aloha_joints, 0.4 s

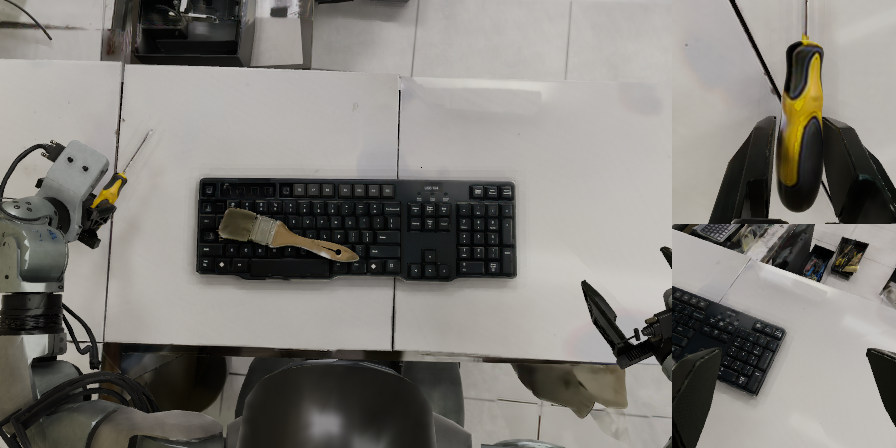R joints 9 -38 -68 -49 16 73 83, 177 -275 242, 74 34 -58, 41 -91 -1, 82. L joints -20 65 -2 10 -9 54 -59, 245 331 59, 27 -17 -95, -47 -88 2, 25. Camera 164 13 878, 8 1 -100, 4 -100 -1
[-0.357, 1.129, -0.028, 0.180, -0.155, 0.946, -1.021, 0.31, 0.166, -0.669, -1.185, -0.853, 0.277, 1.276, 1.457, 1.00]

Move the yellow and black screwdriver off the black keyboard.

[-0.294, 1.066, 0.131, 0.397, -0.173, 0.910, -0.915, 0.00, 0.166, -0.669, -1.185, -0.853, 0.277, 1.276, 1.457, 1.00]
